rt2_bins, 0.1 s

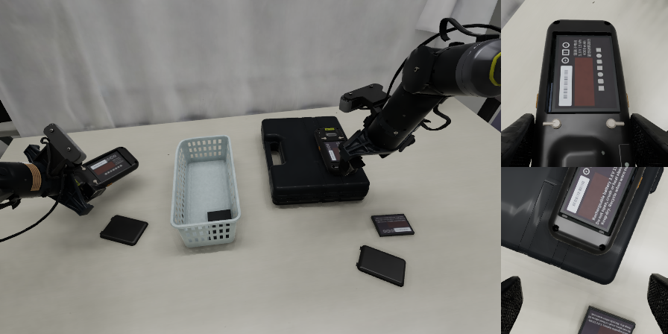R 396 -297 131, 30 6 -95, 37 -93 5, 90. L 436 260 86, 69 -24 -69, -64 -65 -41, 69. Camera -13 -37 516, 72 -6 -69, -9 -100 0

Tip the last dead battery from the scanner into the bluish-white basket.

0 120 127 125 127 129 137 23 128 122 133 140 126 121 110
